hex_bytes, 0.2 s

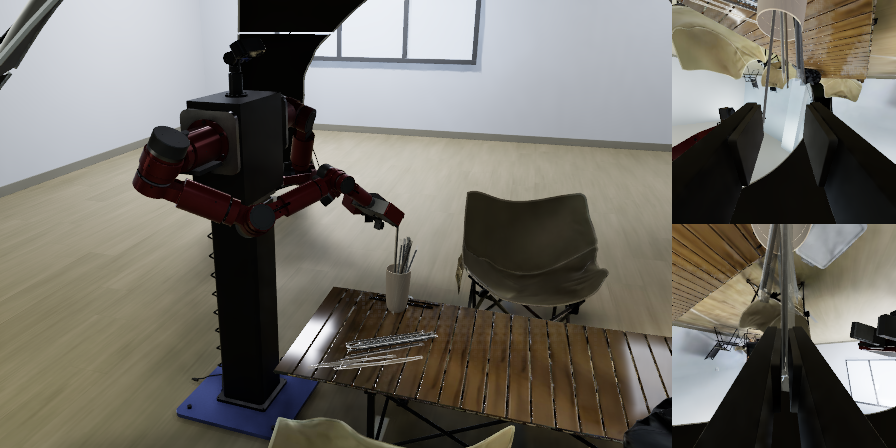R 189 650 1803, 59 61 53, -66 -1 75, 4. L 158 690 1957, 49 21 -85, 84 16 52, 31. Camera 976, 0 34 94, 100 0 0

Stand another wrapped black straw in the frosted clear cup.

99A7F49537EF81F80CF678008008008008008009FC
